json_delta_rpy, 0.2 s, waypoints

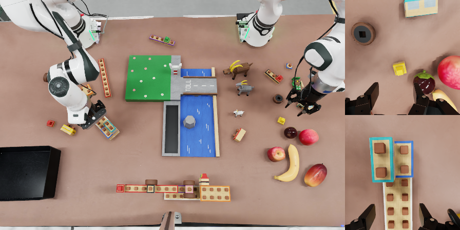R 525 -361 75, 0 0 -100, 71 -71 0, 73. L 507 596 118, 20 -12 -97, 68 73 5, 60. Camera 855 34 1047, -33 -1 -94, 0 100 -2

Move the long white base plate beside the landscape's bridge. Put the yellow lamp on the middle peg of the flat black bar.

{"right": {"position": {"x": -2.5, "y": -0.3, "z": -0.5}, "rotation": {"roll": -0.1, "pitch": 0.2, "yaw": -0.1}}, "left": {"position": {"x": 0.7, "y": 3.1, "z": -21.7}, "rotation": {"roll": -2.1, "pitch": 0.1, "yaw": 8.0}}}
